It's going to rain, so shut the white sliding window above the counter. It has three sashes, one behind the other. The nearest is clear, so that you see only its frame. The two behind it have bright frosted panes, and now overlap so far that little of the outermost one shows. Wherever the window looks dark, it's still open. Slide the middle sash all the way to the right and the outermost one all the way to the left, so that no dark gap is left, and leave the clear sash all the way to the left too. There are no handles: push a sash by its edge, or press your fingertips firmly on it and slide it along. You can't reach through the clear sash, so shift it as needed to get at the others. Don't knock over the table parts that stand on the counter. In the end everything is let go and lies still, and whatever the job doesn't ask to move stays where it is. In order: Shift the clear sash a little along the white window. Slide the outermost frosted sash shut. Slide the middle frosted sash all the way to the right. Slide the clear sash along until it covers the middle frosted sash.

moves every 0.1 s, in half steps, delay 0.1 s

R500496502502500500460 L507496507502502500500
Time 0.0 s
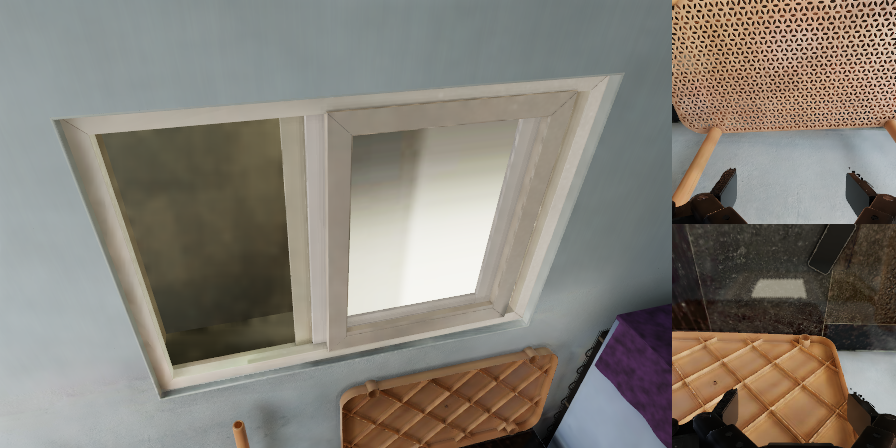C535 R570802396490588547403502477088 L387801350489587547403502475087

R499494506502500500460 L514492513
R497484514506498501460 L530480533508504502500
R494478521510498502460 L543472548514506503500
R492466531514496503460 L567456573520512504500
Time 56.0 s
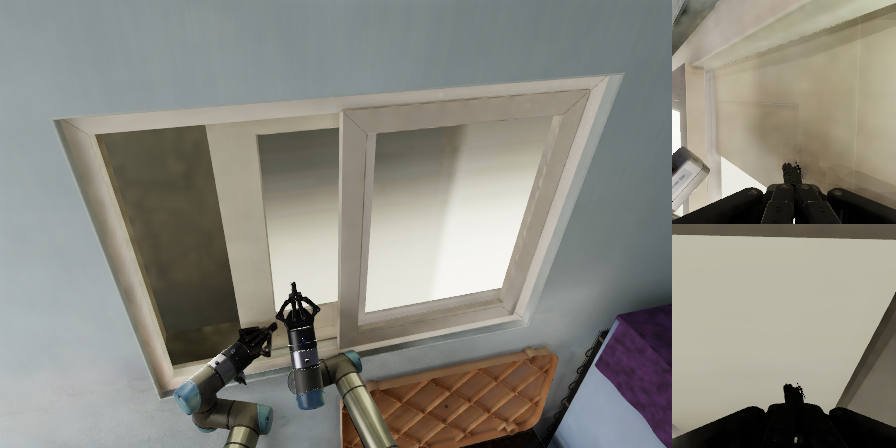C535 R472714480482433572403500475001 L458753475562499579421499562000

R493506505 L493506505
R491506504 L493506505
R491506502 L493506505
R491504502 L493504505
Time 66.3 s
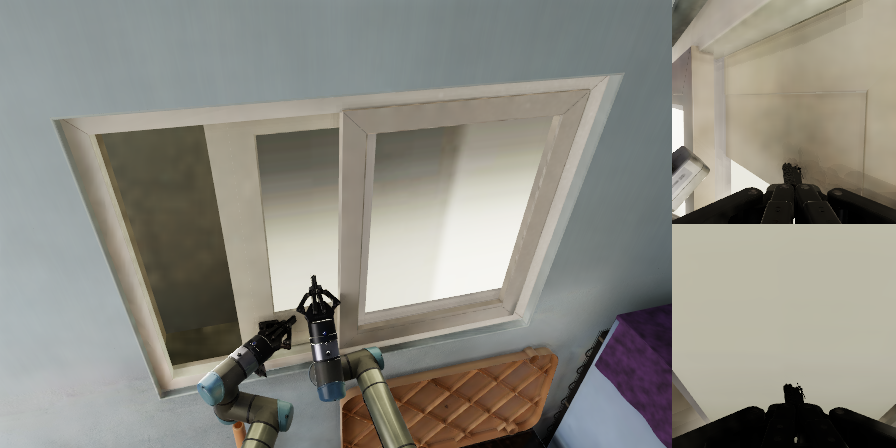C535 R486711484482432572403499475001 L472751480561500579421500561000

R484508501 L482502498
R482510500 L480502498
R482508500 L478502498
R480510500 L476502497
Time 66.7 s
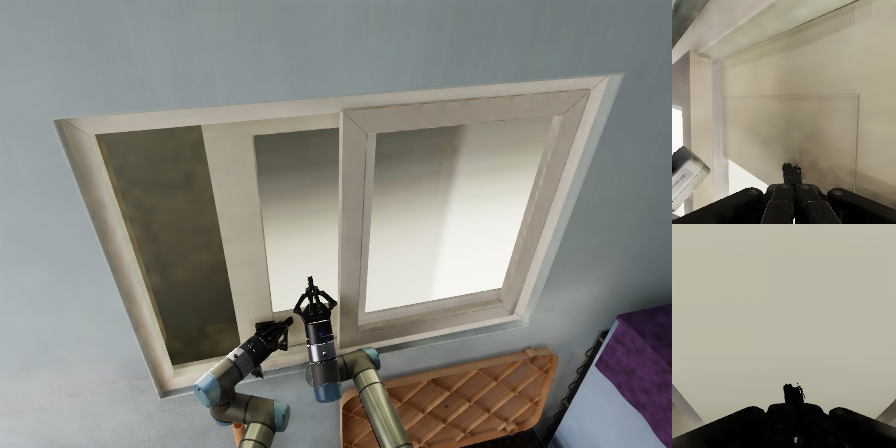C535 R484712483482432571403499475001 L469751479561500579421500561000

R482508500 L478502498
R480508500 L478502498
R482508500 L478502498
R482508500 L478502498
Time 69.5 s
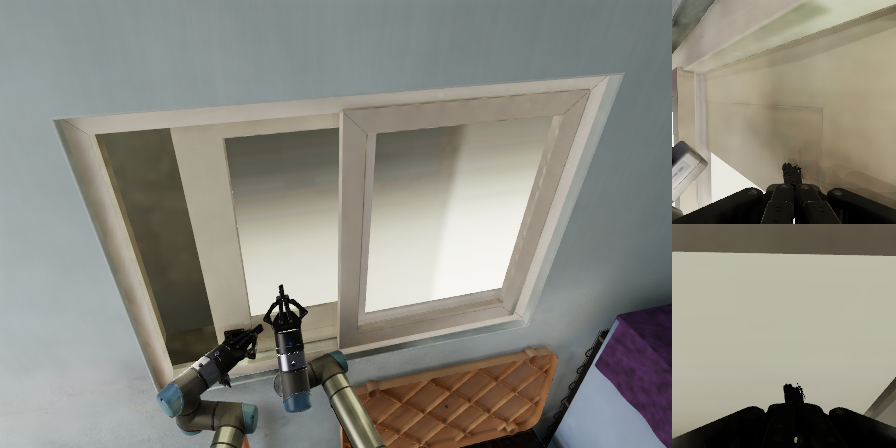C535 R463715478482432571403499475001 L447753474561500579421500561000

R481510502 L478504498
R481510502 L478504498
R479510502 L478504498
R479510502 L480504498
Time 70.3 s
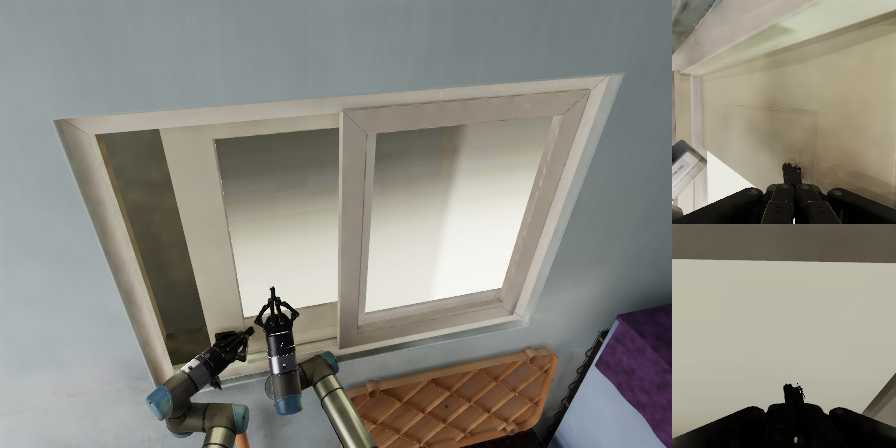C535 R457716477482432571403499475001 L440754472561500579421500561000

R482510500 L482504498
R487510502 L486504499
R491508502 L488502500
R493506503 L492502500
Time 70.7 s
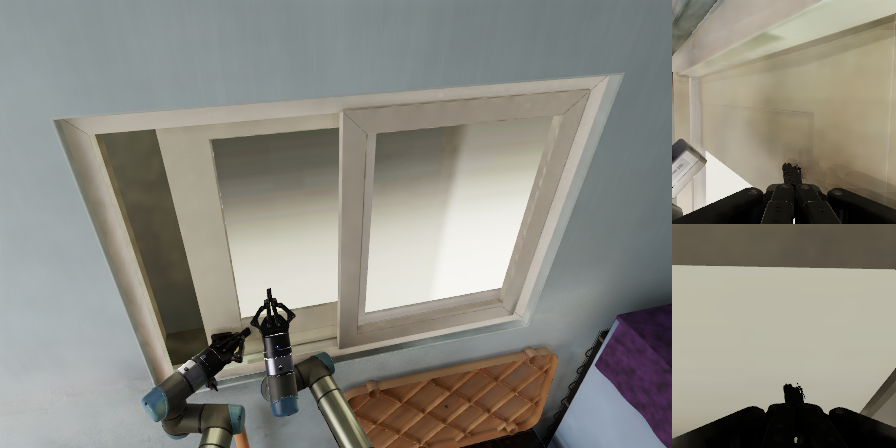C535 R455717476482432571403499475001 L438754471561500579421500561000

R495506503 L494500501
R497506504 L496500501
R497506504
R497504504
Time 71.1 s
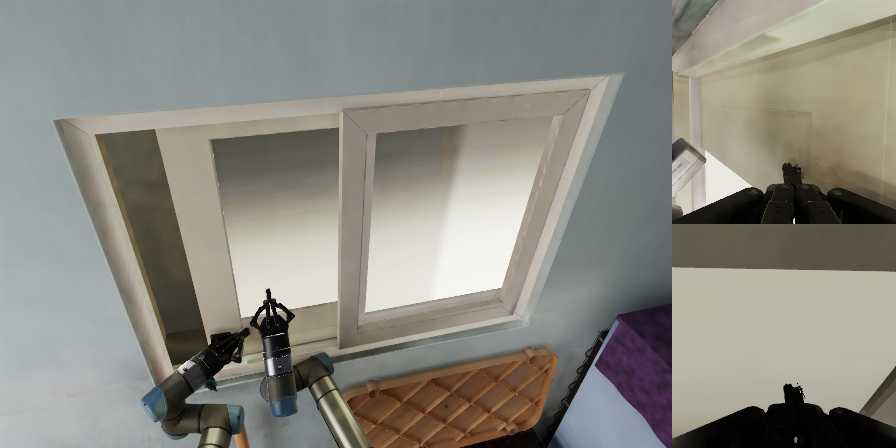C535 R455717476482432571403499475001 L438755471561500579421500561000

R499504504
R499504504
R499504504
R499504504
R499504504
R499504504
R499504504
R499504504
R504504499 L503500496
R508504491 L508500489
R521500488 L521498486
R531492486 L535494487
R553484499 L557490499
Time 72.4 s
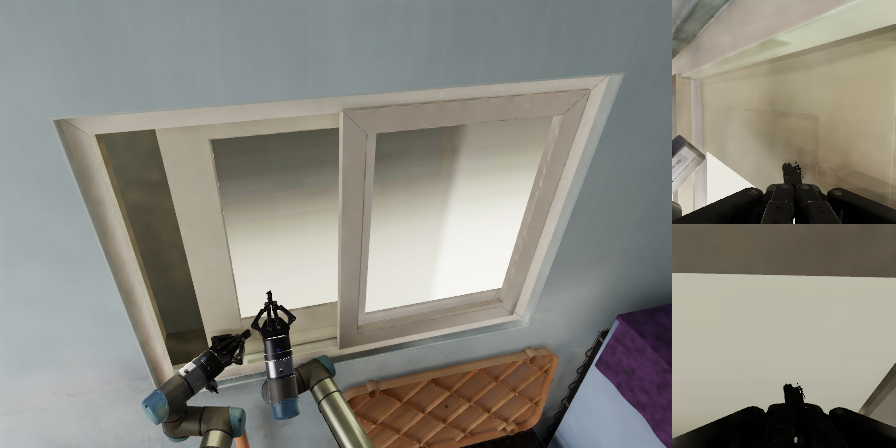C535 R456718475482433572403500475001 L439755470561500579421500561000

R567482510 L573488511
R592476521 L596484522
R601476523 L607486526
R606474522 L611486527
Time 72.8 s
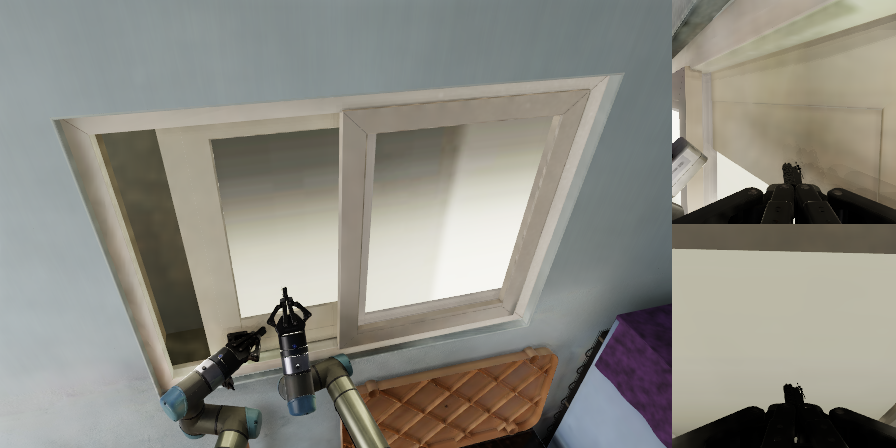C535 R469715477482433572403500475001 L452753472561500579421500561000

R600474520 L607486526
R578478518 L585490524
R562484517 L569492520
R536490515 L541496519
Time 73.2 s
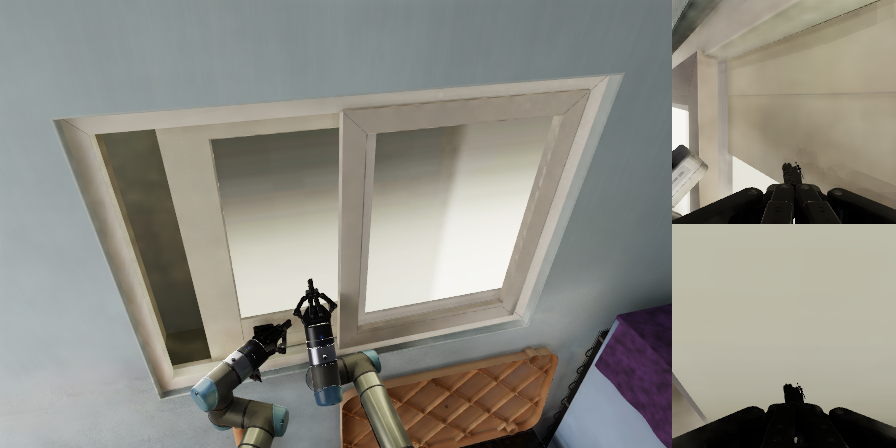C535 R485712481482433572403500475001 L470751477561500579421500561000

R523494517 L525498519
R506496511 L509500516
R500502510 L504500509
R495504505 L499500504
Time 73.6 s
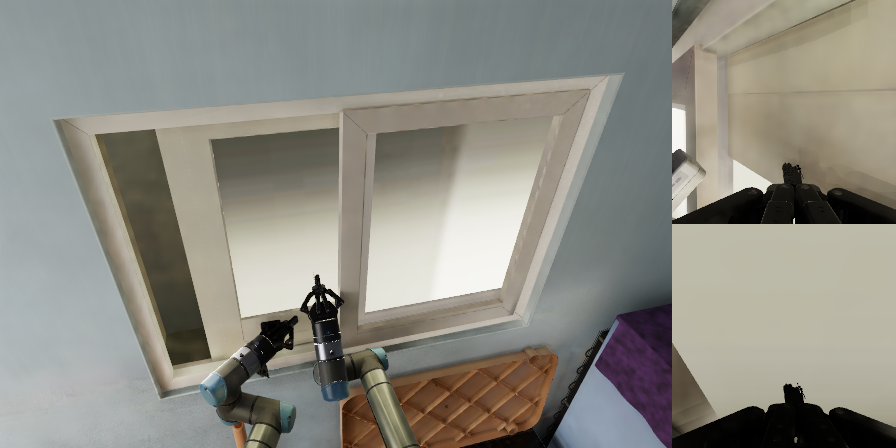C535 R489711484482433572403500475001 L473750480561500579421500561000

R493504505 L497502504
R493504503 L495502503
R493502503 L496500501
R494502501 L494500501
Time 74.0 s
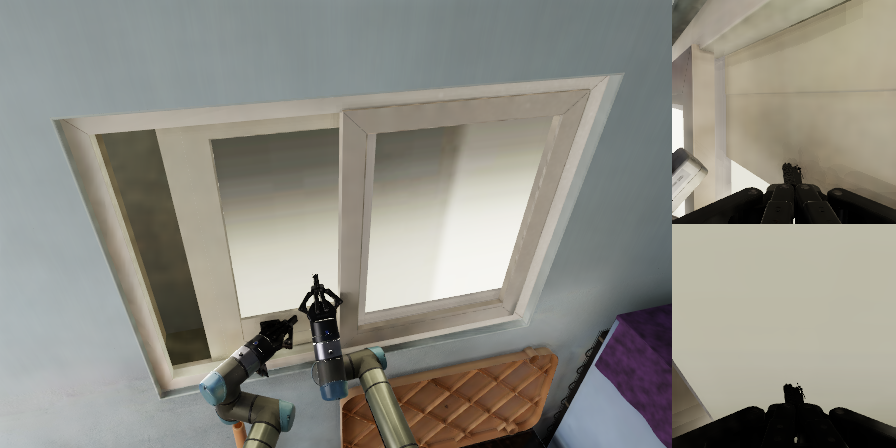C535 R488711485482433572403500475001 L473751480561500579421500561000

R491504502 L494502501
R493504503 L494502501
R495504503 L496502501
R497504504
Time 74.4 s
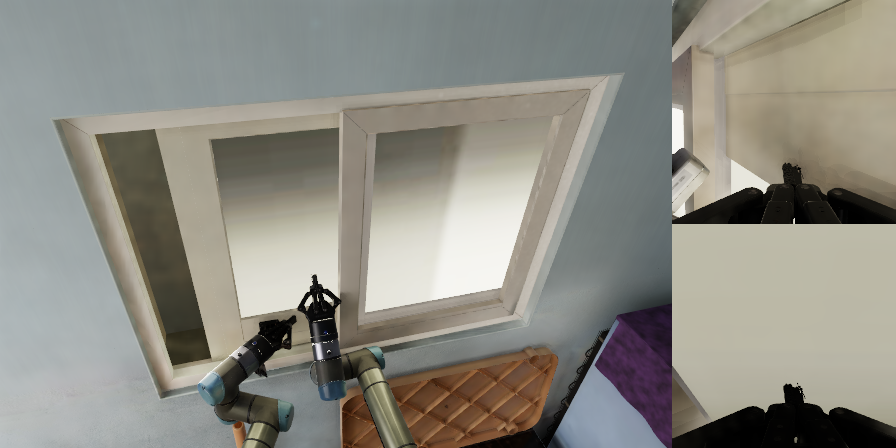C535 R487711484482432571403499475001 L472751480561500579421500561000

R497504504
R497504504
R497506504
R497506504
R497504504
R497504504
R497504504
R499504504
R499504504
R499504504
R495506503 L496502501
R493508503 L494502501
R489508502 L490504500
R487510502 L486502499
R485508501 L482502498
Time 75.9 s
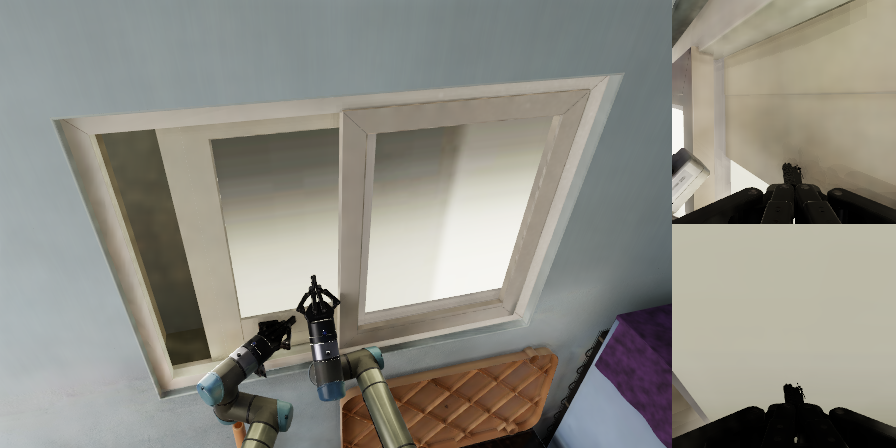C535 R486711484482432571403499475001 L472751480561500579421500561000

R484510501 L482502498
R484508501 L480502498
R482510500 L478502498
R482508500 L478502498
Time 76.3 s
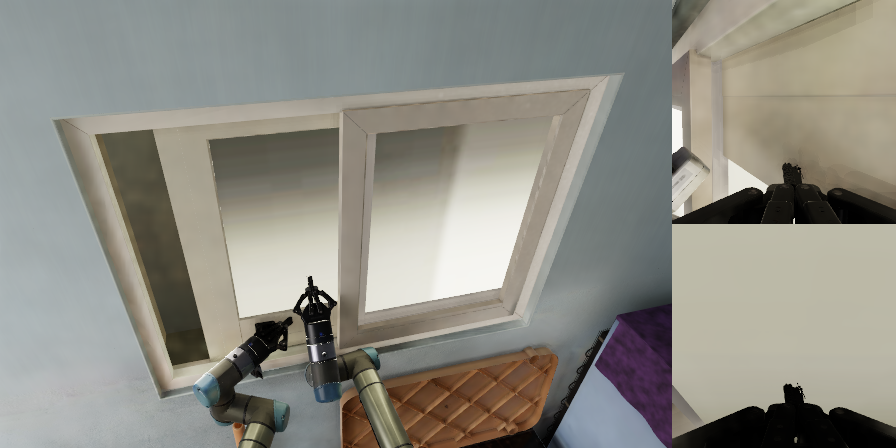C535 R484712483482432571403499475001 L469751479561500579421500561000

R480508500 L478502498
R482508500 L478502498
R482508500 L478504498
R482508500 L478504498
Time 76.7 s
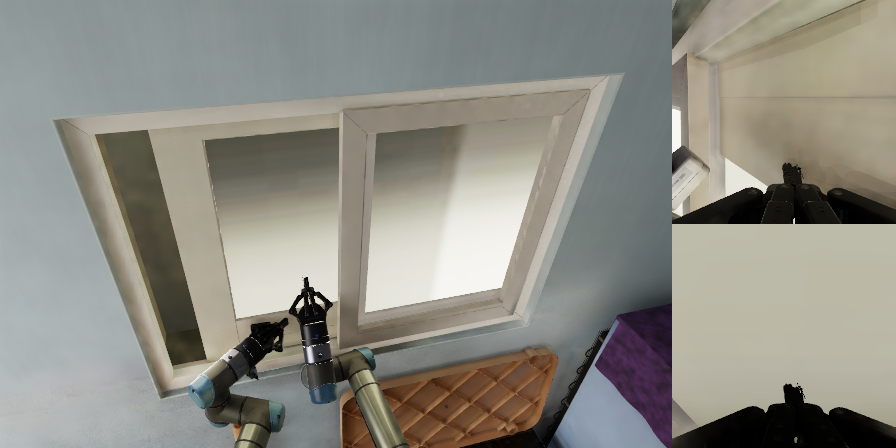C535 R481712483482432571403499475001 L466752478561500579421500561000

R482508500 L478502498
R480508500 L478502498
R482508500 L478502498
R482508500 L476502497
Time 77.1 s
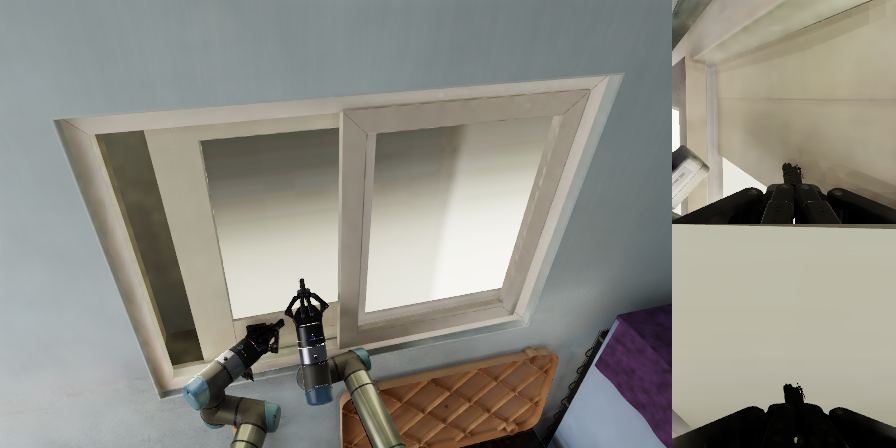C535 R478713482482432571403499475001 L462752478562500579421500562000

R482508500 L478502498
R482508500 L478502498
R482508500 L478504498
R482508500 L478504498
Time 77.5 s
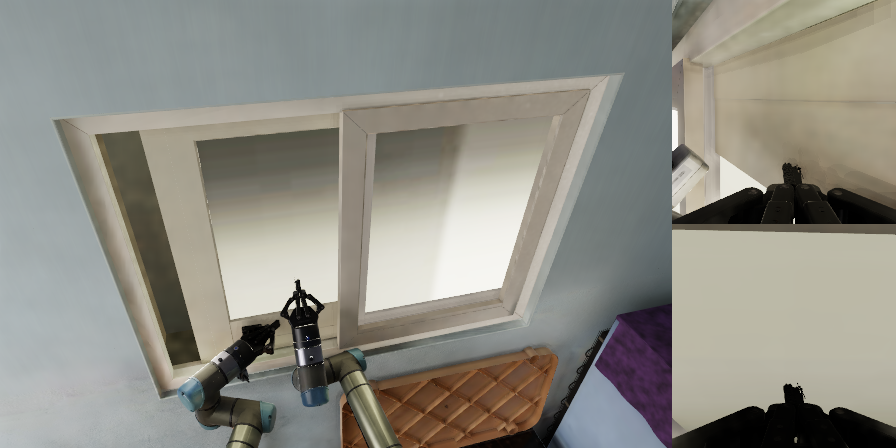C535 R475713481482432571403499475001 L459752477562500579421500562000

R479508502 L478504498
R480508500 L478502498
R481508502 L478502498
R481510502 L478504498
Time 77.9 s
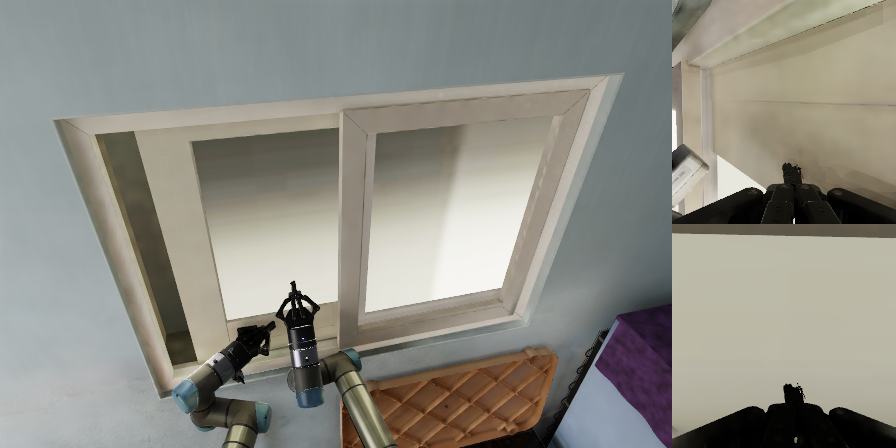C535 R472714480482432571403499475001 L456753476561500579421500561000

R481510502 L478504498
R482510500 L478504498
R481510502 L478502498
R481510502 L478502498
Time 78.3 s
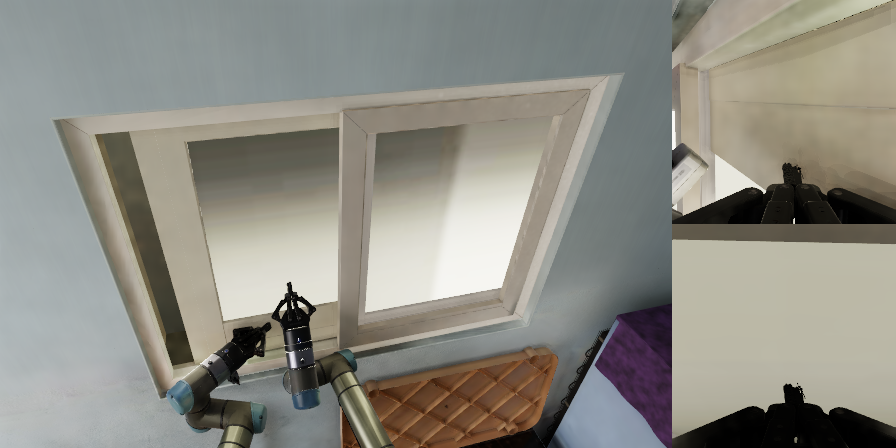C535 R469714480482432571403499475001 L453753475561500579421500561000

R479508502 L478502498
R481510502 L478504498
R481510502 L478504498
R481510502 L478504498
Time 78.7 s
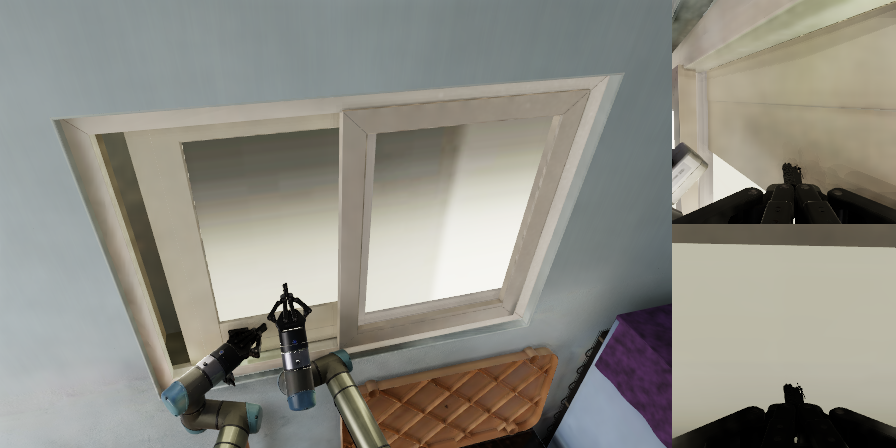C535 R466714479482432571403499475001 L450753475561500579421500561000

R479510502 L480504498
R479510502 L478504498
R481510502 L478504498
R481510502 L478504498
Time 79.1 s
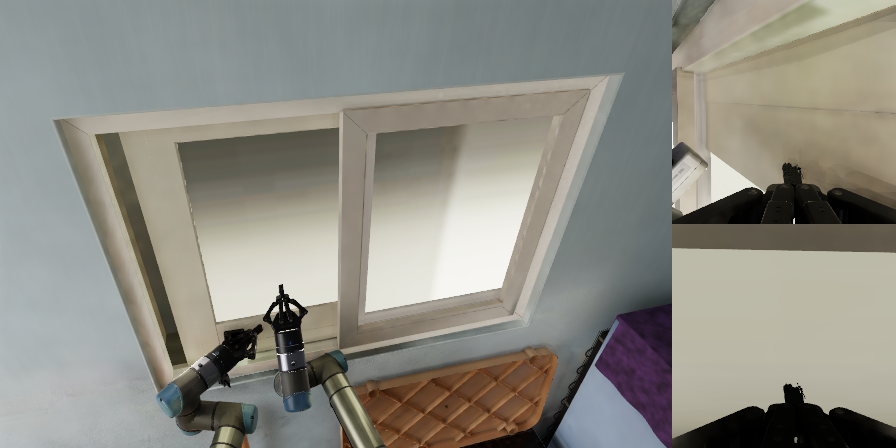C535 R463715478482432571403499475001 L447754474561500579421500561000

R481510502 L480504498
R479510502 L480504498
R479510502 L478504498
R479512502 L478504498
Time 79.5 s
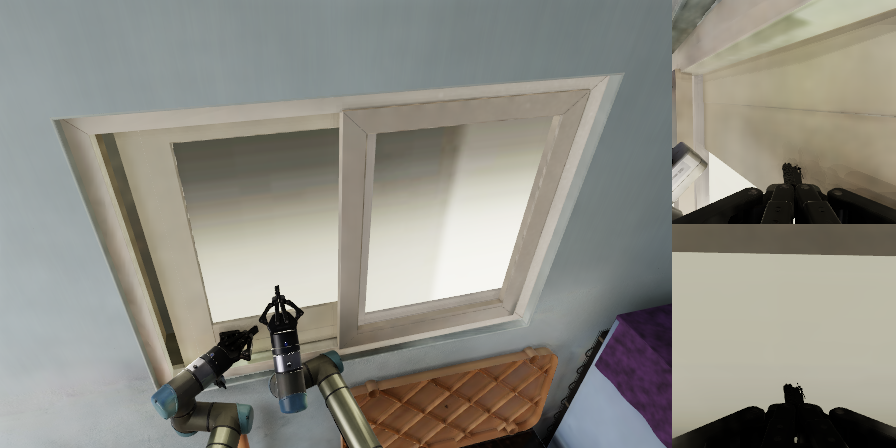C535 R461715478482432571403499475001 L444754473561500579421500561000

R481512502 L478504498
R481510502 L480504498
R481510502 L478504498
R481510502 L480502498
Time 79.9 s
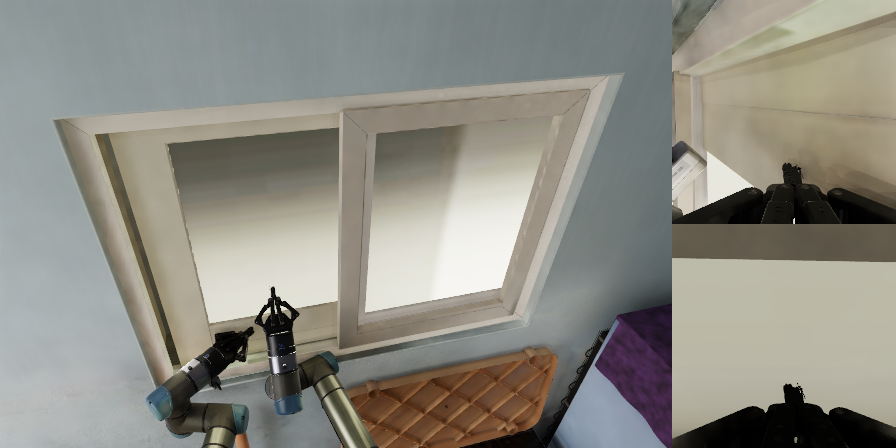C535 R457716477482432571403499475001 L440754472561500579421500561000

R484510501 L482504498
R485510501 L486502499
R489508502 L488502500
R493506503 L492502500
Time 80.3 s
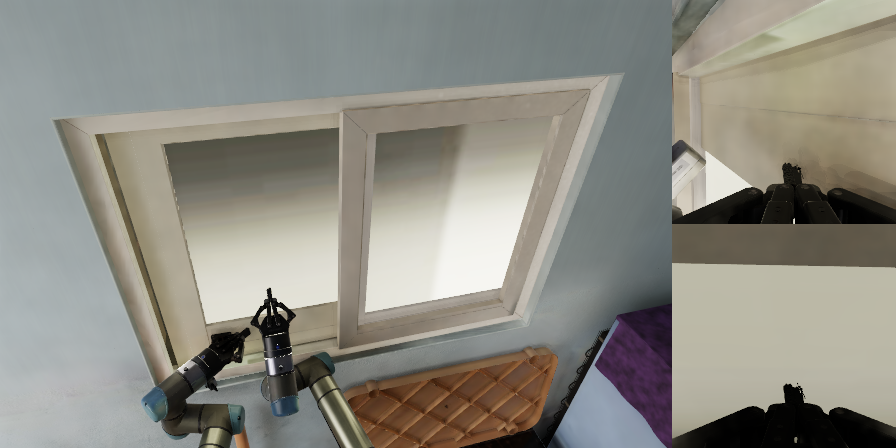C535 R455716476482432571403499475001 L438755471561500579421500561000

R497506504 L494502501
R497506504 L496502501
R497506504 L497500504
R497504504 L497500504
R497504504 L497500504
R497504504 L497500504
R499504504 L497500504
R499504504 L497500504
R499504504 L497500504
R499504504 L498500502
R499504504 L497500504
R499504504 L497500504
R502504498 L501500496
R508504491 L506502489
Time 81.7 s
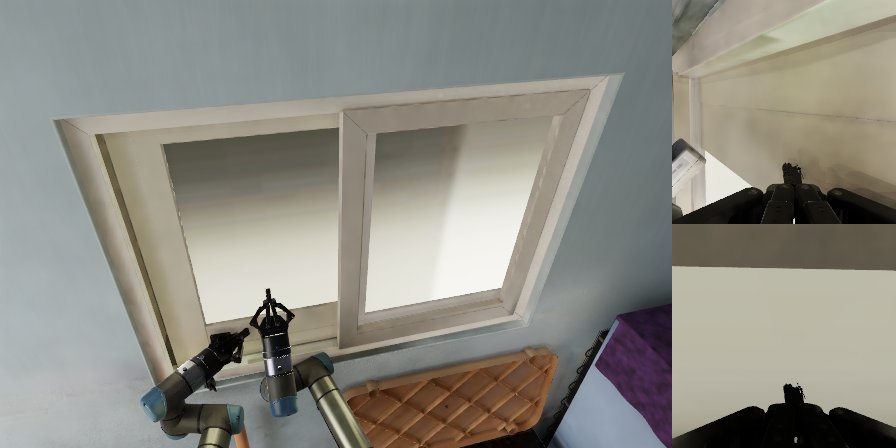C535 R455717476482432571403499475001 L437755471561500579421500561000

R521500488 L521500486
R533492486 L537494487
R553486499 L559490502
R567482510 L573488511
